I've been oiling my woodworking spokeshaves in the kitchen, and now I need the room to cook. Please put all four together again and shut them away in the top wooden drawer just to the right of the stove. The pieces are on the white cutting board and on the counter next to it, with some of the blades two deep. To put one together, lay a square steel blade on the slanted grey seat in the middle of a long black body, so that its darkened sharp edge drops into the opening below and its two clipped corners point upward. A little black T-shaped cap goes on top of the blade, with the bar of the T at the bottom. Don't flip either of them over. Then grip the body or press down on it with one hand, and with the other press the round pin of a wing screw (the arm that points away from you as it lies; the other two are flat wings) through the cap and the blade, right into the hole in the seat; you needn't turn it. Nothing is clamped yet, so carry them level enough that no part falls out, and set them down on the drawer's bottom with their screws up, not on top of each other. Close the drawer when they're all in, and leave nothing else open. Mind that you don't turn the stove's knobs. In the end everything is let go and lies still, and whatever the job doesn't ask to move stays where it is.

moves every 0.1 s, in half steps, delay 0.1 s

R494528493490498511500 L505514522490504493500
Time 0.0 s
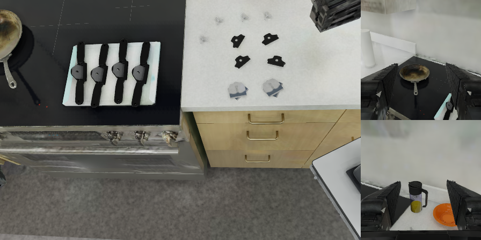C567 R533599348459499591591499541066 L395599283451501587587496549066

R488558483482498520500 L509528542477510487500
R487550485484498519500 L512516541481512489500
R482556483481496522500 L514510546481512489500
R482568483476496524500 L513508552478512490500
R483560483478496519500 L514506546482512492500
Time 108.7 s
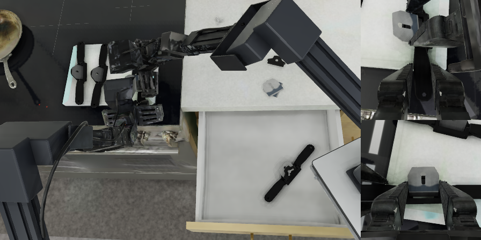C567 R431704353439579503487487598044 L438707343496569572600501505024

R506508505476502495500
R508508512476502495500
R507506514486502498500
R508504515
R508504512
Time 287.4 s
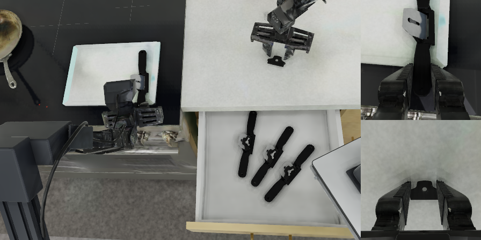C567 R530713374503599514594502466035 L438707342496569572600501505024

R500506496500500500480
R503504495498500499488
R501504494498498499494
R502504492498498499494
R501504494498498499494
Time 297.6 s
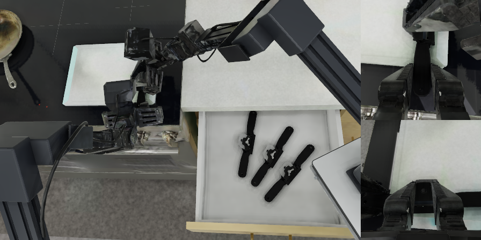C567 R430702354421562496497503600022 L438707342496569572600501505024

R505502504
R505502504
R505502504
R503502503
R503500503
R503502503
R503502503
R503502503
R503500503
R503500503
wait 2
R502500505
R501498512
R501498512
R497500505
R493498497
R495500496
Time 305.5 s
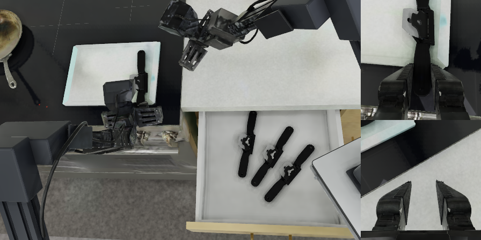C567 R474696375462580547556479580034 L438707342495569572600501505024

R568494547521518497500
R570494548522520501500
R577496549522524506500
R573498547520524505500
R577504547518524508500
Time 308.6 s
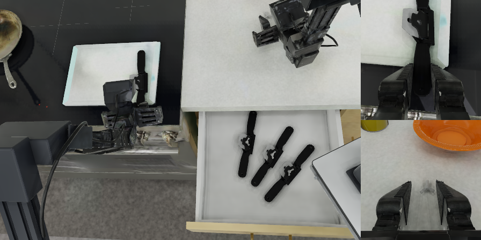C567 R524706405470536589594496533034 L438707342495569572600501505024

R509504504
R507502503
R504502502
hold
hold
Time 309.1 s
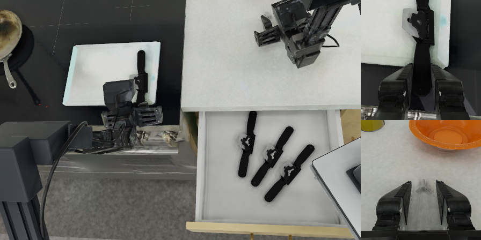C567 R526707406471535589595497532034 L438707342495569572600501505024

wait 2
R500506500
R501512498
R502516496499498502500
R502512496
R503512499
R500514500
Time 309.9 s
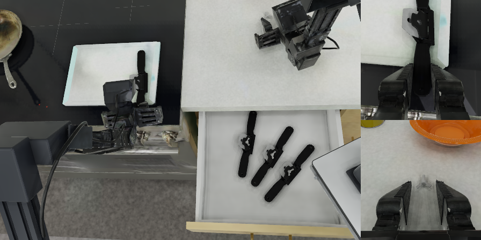C567 R526709405470535589594497533034 L438707342495569572600501505024

R500510500
R500506500
R501506498
hold
R502504496
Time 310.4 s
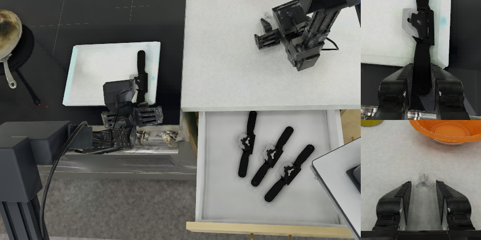C567 R526710406470535589594498533034 L438707342495569572600501505024

R502504496
R502504496
R502504496
R502504496
R502504496
R502504496
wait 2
R500494500
R499486502
R498486504
R496486505
R496486505
R497488503
R497492503
R497496503
R497500503
R497502503
R497502503
R497504503
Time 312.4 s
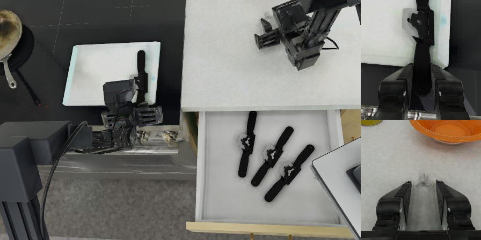C567 R526710406470536589594498533034 L438707342495569572600501505024

R497502503
R497504501
R497504501
R497504501
R497502503
hold
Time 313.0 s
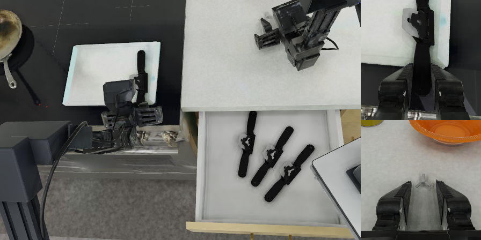C567 R525710406470535589595498533034 L438707342495569572600501505024

hold
R499504497
R499504497
R498502499
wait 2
R499502497500500500484
R497502497500500500484
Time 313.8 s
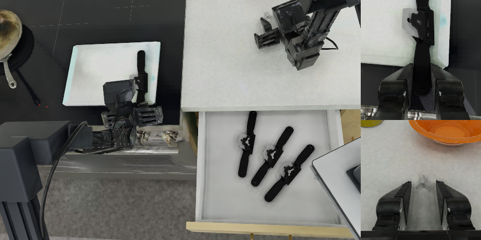C567 R525710406470534589594498533029 L438707342495569572600501505024

R501502498500500500490
R504502500
R504500500
hold
R506476501500502500506
R504450500
R504454502
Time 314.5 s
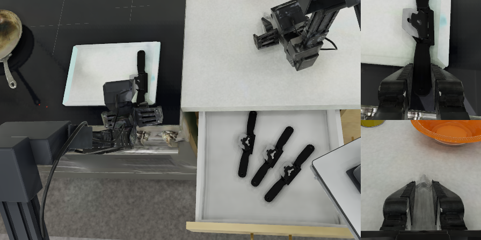C567 R525710405471537588595498532023 L438707342495569572600501505024

R498458508
R496470509
R494470508
R493472510506498501500
R496472509
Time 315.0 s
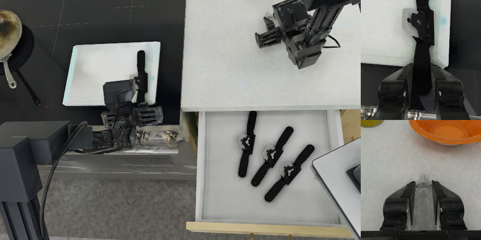C567 R526707405471537588595498532023 L438707342495569572600501505024

R496478509
R496486505
R497494501
hold
hold
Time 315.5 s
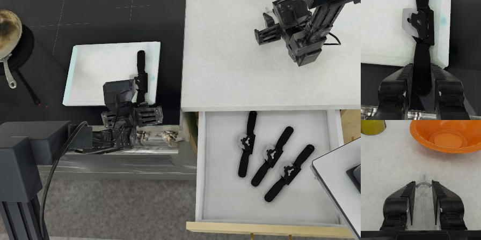C567 R525705406470535589595498532023 L438707342495569572600501505024

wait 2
R473492487491492491500
R448484474482486481500
R445486472483484483500
R435488465482482483500
R433488460479480479500
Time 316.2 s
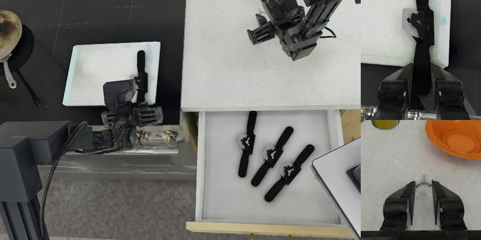C567 R518702402468546583591491541023 L438707342495569572600501505024

R446488468482484483500
R437488464483482483500
R432488462480480482500
R441488466483482485500
R432486466483478483500
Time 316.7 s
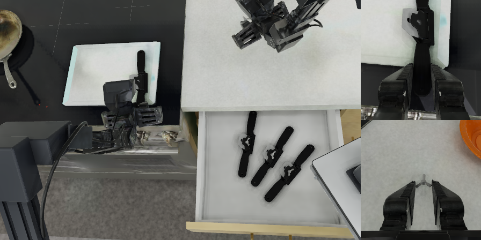C567 R506699394465562570582485555023 L438707342495569572600501505024

R429484467484476482500
R437484475487480485500
R428480475488478488500
R423482471484476486500
R431480477488478488500
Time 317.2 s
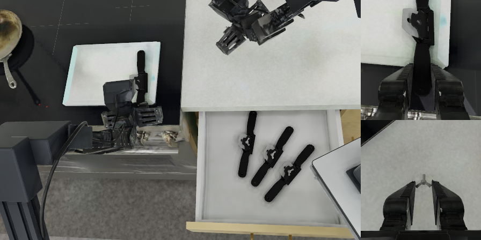C567 R495698387463574556570483569023 L438707342495569572600501505024

R425482472488476488500
R421482470486474487500
R430482476490478489500
R427484473488474488500
R423484471486472487500
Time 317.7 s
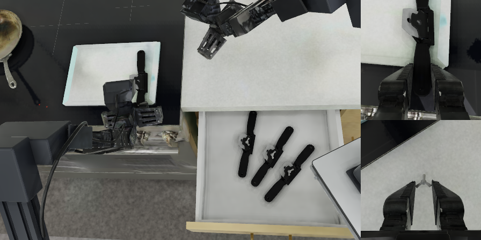C567 R482696380464584542554482582022 L438707342495569572600501505024

R431486472486478491500
R427492468485476491500
R422496464484472488500
R435502470486478491500
R431504464485474491500
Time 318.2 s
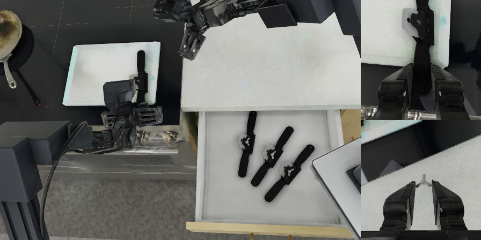C567 R469693374465590526537488592022 L438707342495569572600501505024

R427506462483470490500
R436504466486476491500
R431506464486474491500
R424504460485470491500
R436504466485474493500
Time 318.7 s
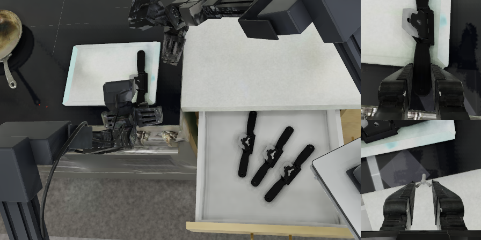C567 R458693368469595509517496598022 L438707342495569572600501505024

R432504462487472494500
R431504464487470494500
R435502465489474495500
R443512467490480498500
R452516471494486499500
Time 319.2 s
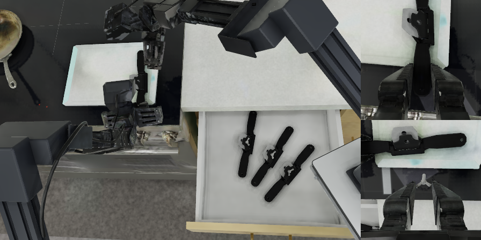C567 R447694361473596496498503600022 L438707342495569572600501505024

R460522473496490500500
R463518476497492501500
R467514480497492501500
R470510479496492500500
R473508483497494501500
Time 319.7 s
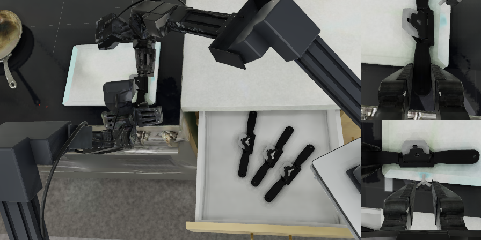C567 R442697359475596493494505600022 L438707342495569572600501505024

R473510483497494501500
R472510480497494501500
R474508481497494501500
R479504484
R482502487
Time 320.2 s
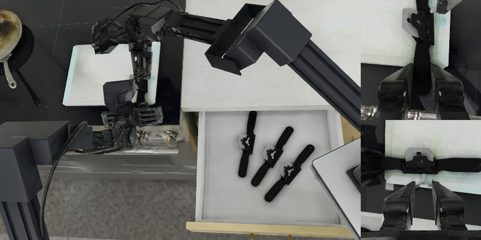C567 R440699357475597492491507599022 L438707342495569572600501505024

R484500488
R485500489
R485498491
R485498491
R487500490
R492500494
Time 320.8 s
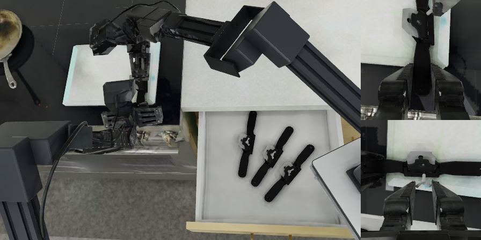C567 R438699356475596491490507599022 L438707342495569572600501505024

R497500497
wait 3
R498506499
R496510500
R493514497
R491514496
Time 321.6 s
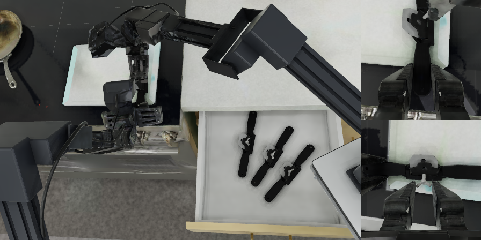C567 R438701356475596491490507599022 L438707342495569572600501505024

R487514494
R491508496
R495502497
hold
hold
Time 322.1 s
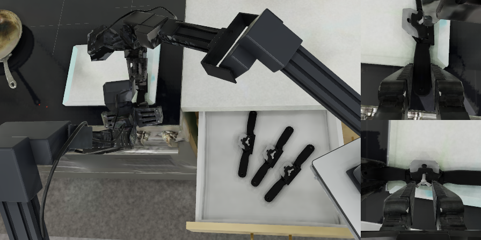C567 R436702355475596490489507599022 L438707342495569572600501505024

hold
hold
R497504501
R496506500
R497506501
R496504498
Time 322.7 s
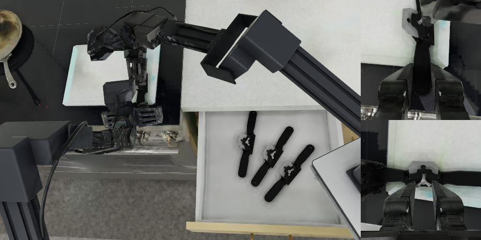C567 R436703355475596491490507599022 L438707342495569572600501505024

R496506498
R493506497
R495510496
R496508494
R498506495 L504500500
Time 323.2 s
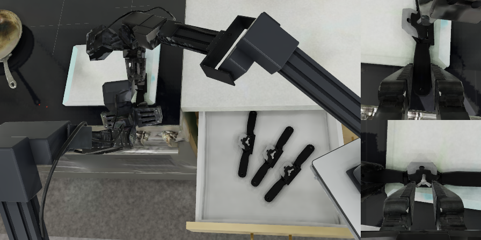C567 R435703356474596491490507599022 L437707342495569572600501506024

R500508496 L504500500
R500508496 L504500500
R500508496
R500508496
R498506495
R498506495
R498506495
R498506495
R499506493
R498504495
R500506496
R500506496
R500508496
R500506496
R501504494
R502504492
R502504492
R502504492
R502504492
R502504492
R502504492
R502504492
R502502492
R502502492
R502504492
R502504492
R502504492
R502504492
R502504492
R502502492
R502502490
R502502490
R502502490
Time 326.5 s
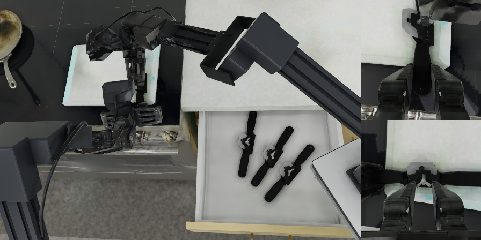C567 R435703356474596491490506599022 L437707342495569572600501506024

R502500490
R502502490
R502500490
R502500490
R502500490
R502502490
R502500490
R502502490
R502500490
R502502490
R502500490
R502500490
R502498490
R502498490
R502498490
R502500490
R502500490
R502500490
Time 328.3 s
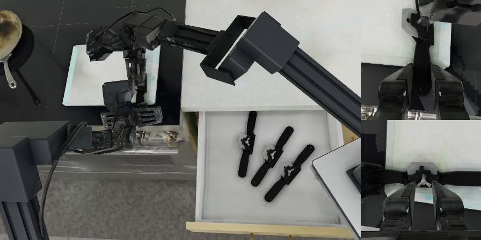C567 R435703356474596492490506599022 L437707342495569572600501506024

R502498492
R501500494
R500500496
R497498497
R497500497
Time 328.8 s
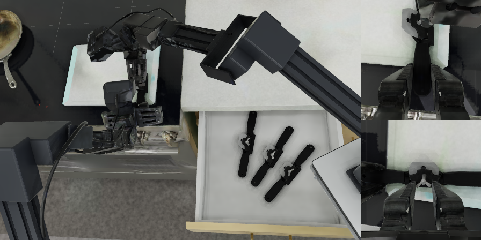C567 R436704355475596491490507599022 L438707342496569572600501505024

R496496500 L494500499
L496500500
R496496498 L493500501
L496500500
L496500500
R497502501 L496500500
R494506499 L496500500
R493504501 L496500500
R495504502 L496500500
R497504501 L496500500
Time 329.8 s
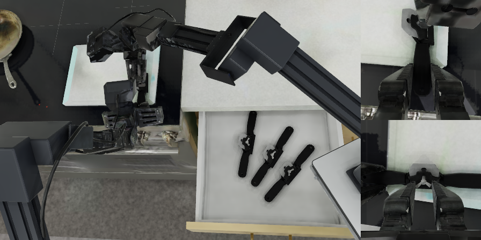C567 R435704355475596491490507599022 L438707342496569572600501505024

R497502501
R497502501 L496500500
R496504498 L496500500
L496500500
hold
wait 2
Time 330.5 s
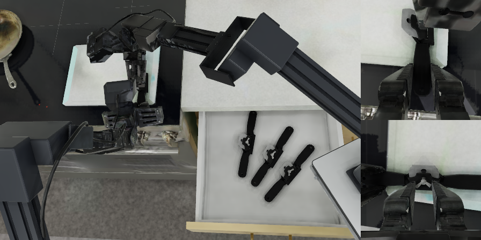C567 R435704355475596491490507599022 L438707342496569572600501505024

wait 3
R497504501500500500490
R494506499
R494508499
R494508499
R496508500
R498506499
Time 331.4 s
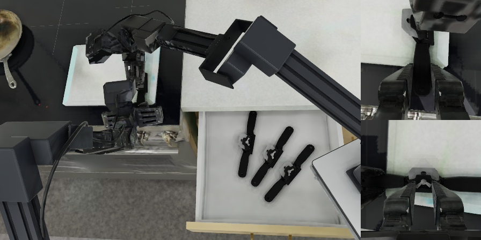C567 R434705355474596491490507599022 L437707342495569572600501506024

R501506498
R502506501
R502506501
R502506501
R502506501
R502506501
R503508499
R502506501
R502506501
R502506501
R502506501
R502500501500500500526
R504496500500500500526
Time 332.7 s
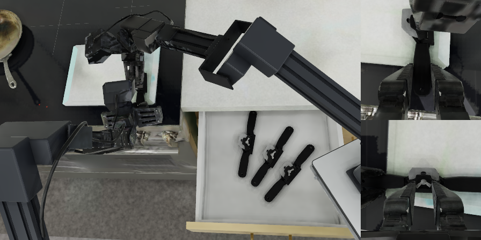C567 R433705354474596490489507599029 L437707342495569572600501506024

R504494502500500500518
R510496511
R509494513
R508494515
R530474516500506500500
R553452518499508502500
